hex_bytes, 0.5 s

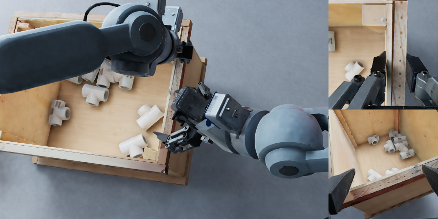R 4 947 208, -58 75 31, 47 0 88, 88. L 37 1010 339, 29 94 20, 95 -26 -15, 20. Camera 1330, 0 98 22, 100 0 0

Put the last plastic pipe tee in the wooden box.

5948ED7B198E94076E22581C7BE79A7E18047FFFFF
